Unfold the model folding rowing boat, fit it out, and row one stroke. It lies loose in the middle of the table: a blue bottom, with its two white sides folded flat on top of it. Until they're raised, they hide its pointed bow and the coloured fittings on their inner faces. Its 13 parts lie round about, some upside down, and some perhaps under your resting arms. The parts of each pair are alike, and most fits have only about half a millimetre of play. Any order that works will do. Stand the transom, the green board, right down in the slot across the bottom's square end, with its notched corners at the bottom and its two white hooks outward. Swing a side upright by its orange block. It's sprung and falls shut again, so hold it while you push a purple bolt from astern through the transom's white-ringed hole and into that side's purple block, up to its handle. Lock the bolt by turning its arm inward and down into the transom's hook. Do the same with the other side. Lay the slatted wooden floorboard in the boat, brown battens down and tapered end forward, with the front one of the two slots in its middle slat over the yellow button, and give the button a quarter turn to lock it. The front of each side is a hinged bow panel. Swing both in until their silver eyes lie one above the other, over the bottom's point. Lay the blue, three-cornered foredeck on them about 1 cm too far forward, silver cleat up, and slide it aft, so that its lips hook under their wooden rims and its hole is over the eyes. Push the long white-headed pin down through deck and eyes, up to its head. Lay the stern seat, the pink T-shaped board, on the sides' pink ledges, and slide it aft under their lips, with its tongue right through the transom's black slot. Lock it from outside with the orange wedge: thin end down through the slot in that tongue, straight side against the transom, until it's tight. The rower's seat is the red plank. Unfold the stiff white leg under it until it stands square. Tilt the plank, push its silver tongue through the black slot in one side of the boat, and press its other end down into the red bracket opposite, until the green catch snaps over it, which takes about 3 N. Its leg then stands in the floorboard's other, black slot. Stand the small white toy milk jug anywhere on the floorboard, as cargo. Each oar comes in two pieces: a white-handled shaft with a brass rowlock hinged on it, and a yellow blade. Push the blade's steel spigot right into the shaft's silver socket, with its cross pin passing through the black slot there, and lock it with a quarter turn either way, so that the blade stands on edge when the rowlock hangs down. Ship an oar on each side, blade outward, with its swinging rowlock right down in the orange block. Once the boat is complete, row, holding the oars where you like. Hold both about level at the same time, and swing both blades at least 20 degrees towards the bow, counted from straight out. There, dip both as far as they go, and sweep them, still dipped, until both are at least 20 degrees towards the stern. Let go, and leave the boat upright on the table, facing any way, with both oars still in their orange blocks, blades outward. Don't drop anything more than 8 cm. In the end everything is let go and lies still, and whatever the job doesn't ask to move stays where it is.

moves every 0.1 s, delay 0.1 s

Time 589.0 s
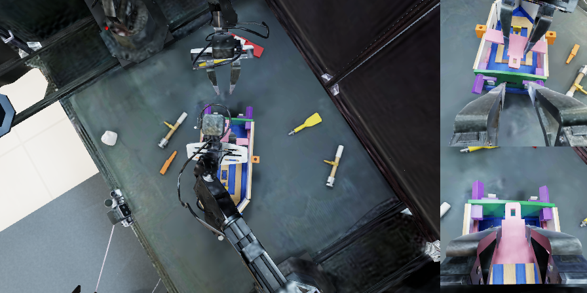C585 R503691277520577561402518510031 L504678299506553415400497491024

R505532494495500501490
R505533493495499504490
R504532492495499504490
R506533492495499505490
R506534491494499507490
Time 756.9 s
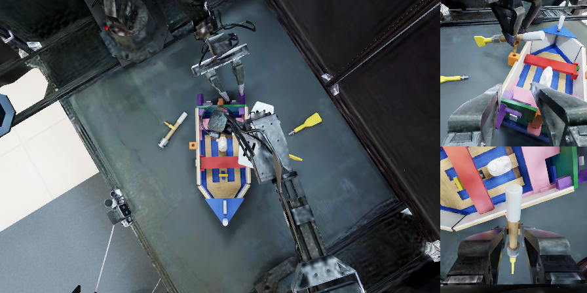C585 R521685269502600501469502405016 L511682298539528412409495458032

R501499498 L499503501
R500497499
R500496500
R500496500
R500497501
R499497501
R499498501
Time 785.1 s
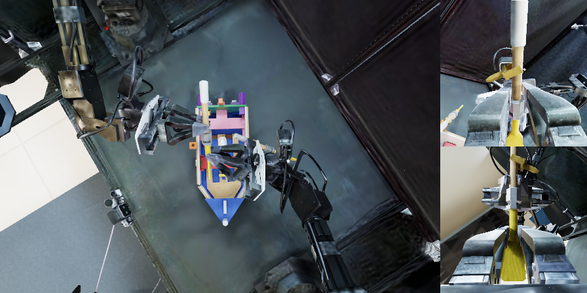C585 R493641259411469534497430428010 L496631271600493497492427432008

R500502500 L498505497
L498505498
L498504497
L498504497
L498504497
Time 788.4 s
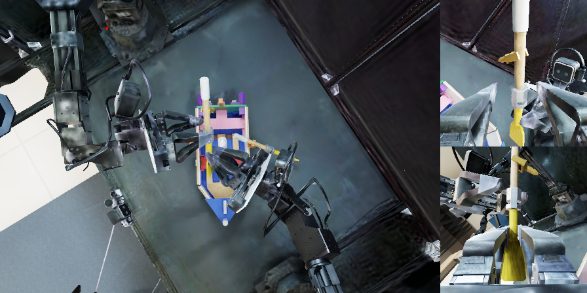C585 R494639260425497566447443437010 L494633270589531533545434440046

R498507498499515486491 L500503501499484516500
R498507498499515486491 L500502501499485515500
R498507499498512489491 L500500502500489510500
R498508499497508492491 L500499504501493506500
R499508499497504496491 L499495506501496502500
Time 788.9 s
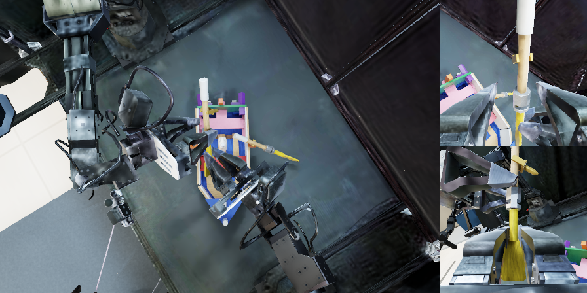C585 R493640260438508578428453448010 L493632271577544547564443449046

R498506500498502498491 L499495507502497501500
R497505499 L500493507502497500500
R496504499 L501494507502497499500
R497505499 L501496504
R497505499 L501496505
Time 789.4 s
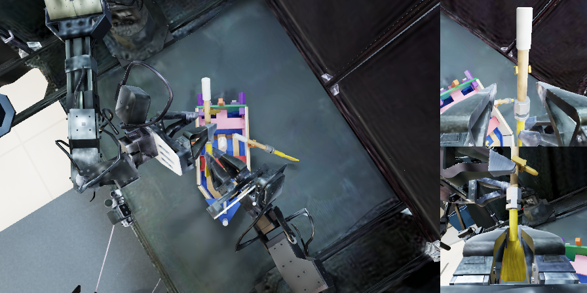C585 R494640260440510580427453451010 L493630274575542552566444450046

R497504500 L501494506502499500500
R498504500 L501494507502498500500
R499504500 L500495506
R500503501 L501496503
R500503501 L501497501
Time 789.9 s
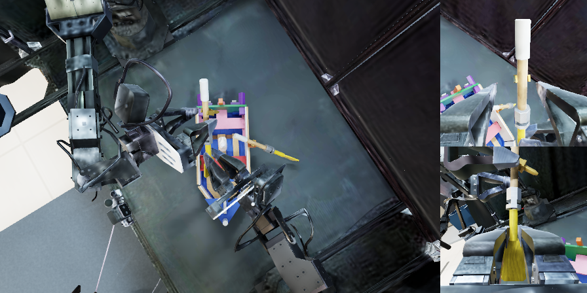C585 R493640260440510579427454450010 L493629276574541554567445450046

L501497501
L501498501
L501498501
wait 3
L501498503498497503500
L501496505497494507500
L502498504498495506500
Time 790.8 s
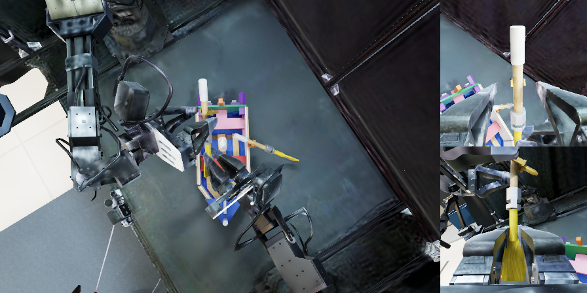C585 R493641260440510579427454450010 L493627277570545556571446455046

L501502501500497503500
L500504498
L499505497
L499505497
L499505497
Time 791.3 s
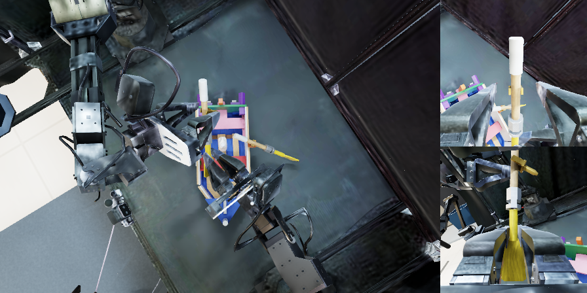C585 R493641260440510579427454450010 L494627277568546557573447456046

L499503498
L499502499
L499502498
hold
hold
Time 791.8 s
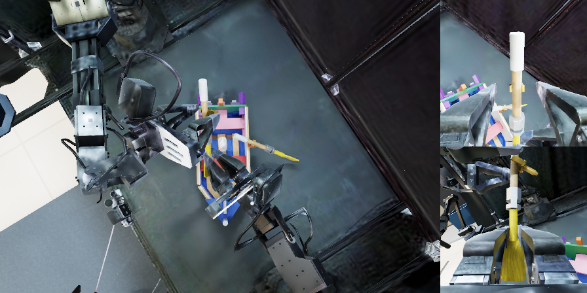C585 R493641260440510579427454450010 L494628277568546557573448456046

hold
hold
L500499500499500500460
L500500500499500500460
L500500500500500500468
L500499500500500499486
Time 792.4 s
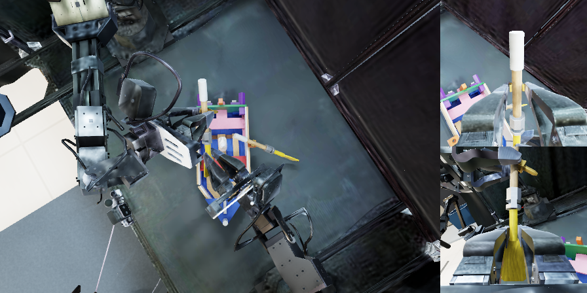C585 R493641260440510579427454450010 L494628277568546557573448456016

L501499500500500500486
L500499501500500500486
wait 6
R499501500500500500523
R500501500500500500523
R500500500500499500518
hold
hold
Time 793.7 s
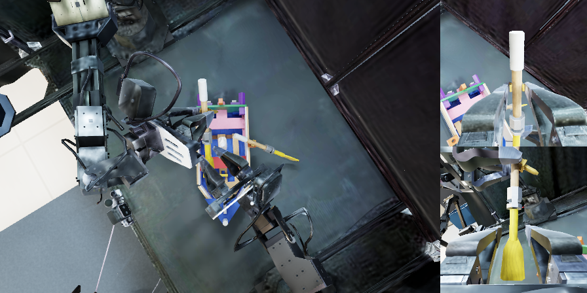C585 R493641260439510578427454449032 L494628277568546557573448456016

hold
hold
R505500496
R508499491
R513495481502500501500 L498507499500503503490
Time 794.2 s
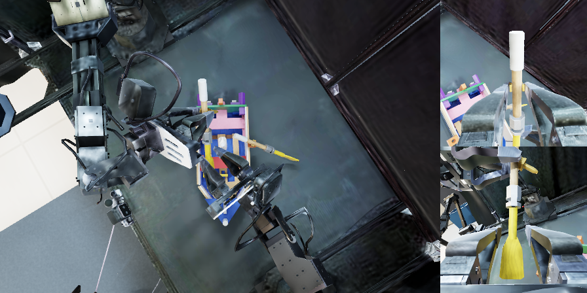C585 R494641259439511579427454450032 L494628277568546557573448456016

R518490475504500502500 L497515497501506506490
R520484470507500504500 L494522495501509509490
R521482467510500506500 L492526494501511511490
R518482470510500506500 L492524494501510510490
R518482471511500506500 L492524494500510510490
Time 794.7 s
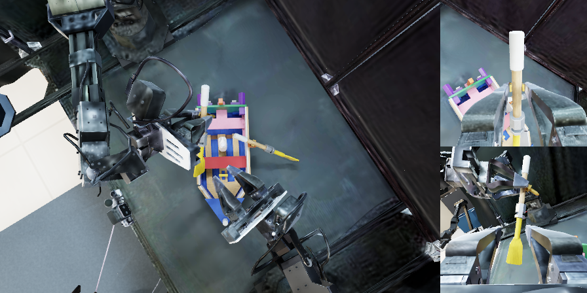C585 R502635247439499579430455445032 L492636276568554550573458446016

R519482470511500507500 L492526494501511510490
R519481470511500507500 L492525493501511510490
R518482469511500506500 L491526493501511511490
R519482469511500507500 L490527493502511512490
R517485471510500506500 L491525494501510511490
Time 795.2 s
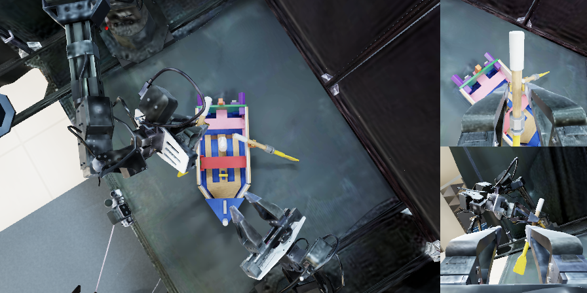C585 R510626233440479577434458437032 L489646274566563540569470434016

R515488476508500505500 L491528494501512512490
R512490480507500505500 L490533493501514513490
R507496489504500503500 L489537492502515515490
R502501495 L490537492502514515490
R500503500 L490537493502514516490
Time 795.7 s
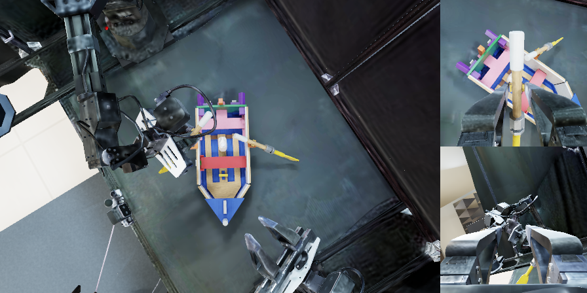C585 R515620225442467574437461433032 L484661271558576528556487418016

R500504501 L491538494501514516490
R500504501 L492537495501513515490
R500503501 L493534495501511513490
R500503501 L496524497501507509490
R500503501 L498522499501504506490
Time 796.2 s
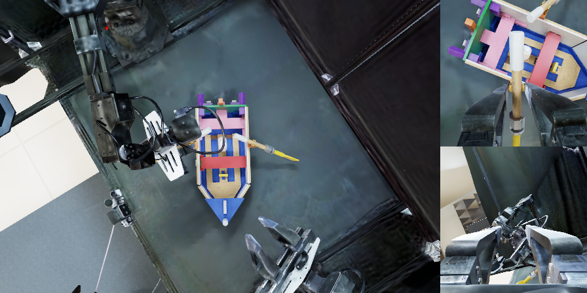C585 R515621225442467574437461433032 L481674268548586520541498409016

L499521500501502504490
L500520500501501503490
L501518500
L501518500501500503490
L501514501
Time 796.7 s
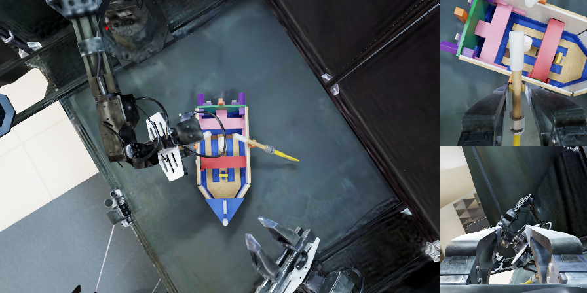C585 R515621225442467574437461433032 L480678268546587518539498408016

L502514502
L501515502
L501516501
L502514501
L502511501
